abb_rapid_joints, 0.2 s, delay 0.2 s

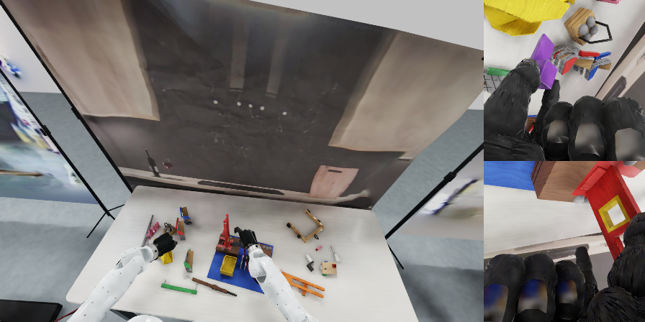R joints -76 -72 50 -89 -47 16 3, 508 9 113, 15 81 -56, -98 18 -1, 54, tips -18 -108 188, -18 -178 187, -4 -125 121, 9 -127 110, 20 -126 101. L joints 108 -23 -91 -110 76 -25 -5, 426 345 157, 9 4 -100, 89 -45 6, 17, tips 6 125 184, 0 162 182, 1 125 124, 13 124 111, 23 124 101. Camera -57 -39 1274, 71 3 -71, 5 -100 1
T_ROB_R: MoveAbsJ [-75.8,-71.5,49.9,-89.3,-47.1,16.5,3.2], vmax, fine, tool0;
T_ROB_R: g_MoveTo 54.4;
T_ROB_R: Set_thumb [-18.3,-107.7,188.1];
T_ROB_R: Set_index [-18.5,-178.1,187.4];
T_ROB_R: Set_middle [-3.8,-124.9,120.6];
T_ROB_R: Set_ring [8.8,-127.4,110.5];
T_ROB_R: Set_little [19.8,-125.6,100.5];
T_ROB_L: MoveAbsJ [108.4,-23.1,-91.1,-110.4,76.2,-25.3,-5.5], vmax, fine, tool0;
T_ROB_L: g_MoveTo 17.1;
T_ROB_L: Set_thumb [5.7,125.3,183.6];
T_ROB_L: Set_index [-0.2,161.7,181.7];
T_ROB_L: Set_middle [1.1,124.5,124.0];
T_ROB_L: Set_ring [12.8,124.4,111.1];
T_ROB_L: Set_little [23.3,123.7,101.1];

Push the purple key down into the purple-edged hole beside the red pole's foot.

T_ROB_R: g_MoveTo 57.5;
T_ROB_R: Set_thumb [-17.9,-107.9,188.0];
T_ROB_R: Set_index [-18.2,-177.8,187.4];
T_ROB_L: MoveAbsJ [93.1,-30.3,-82.0,-107.8,66.8,-29.2,-14.3], vmax, fine, tool0;
T_ROB_L: g_MoveTo 0.0;
T_ROB_L: Set_thumb [5.5,125.7,183.5];
